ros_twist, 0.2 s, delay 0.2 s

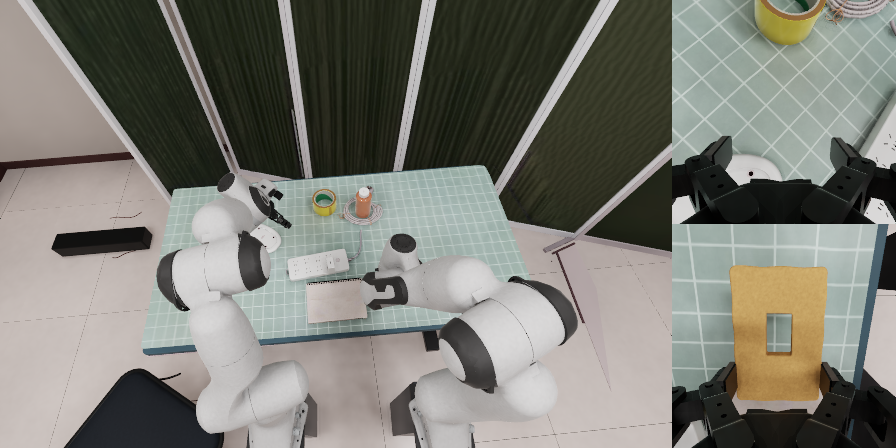R 348 -102 90, -1 6 -100, -100 -7 1, 68. L 626 266 117, 17 -36 -92, -69 -71 15, 85. Camera -98 39 1238, 53 2 -85, -1 -100 -3

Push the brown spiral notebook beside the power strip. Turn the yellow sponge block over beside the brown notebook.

right_twist: {linear: {x: 0.001, y: -0.026, z: -0.048}, angular: {x: -0.01, y: -0.01, z: 0.00}}
right_gripper: {position: 0.028}
left_twist: {linear: {x: 0.037, y: 0.023, z: -0.034}, angular: {x: 0.23, y: 0.12, z: 0.11}}
left_gripper: {position: 0.085}
